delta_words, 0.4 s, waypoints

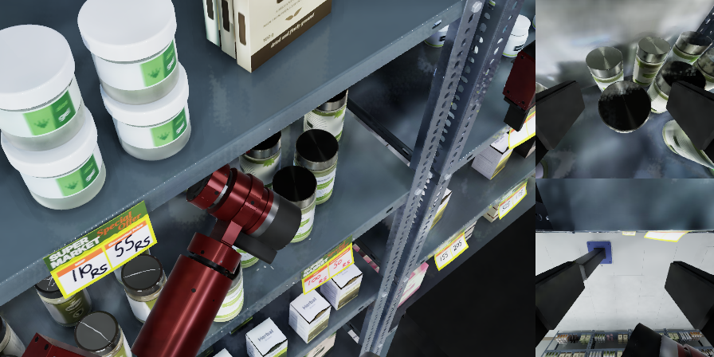R 412 775 692, 2 100 1, 78 -2 63, 78. L -133 742 624, -25 58 78, 95 0 31, 78. Camera 888, 0 81 58, 100 0 0

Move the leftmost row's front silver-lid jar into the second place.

R close 1 L right 92 down 7 near 111 cw 17
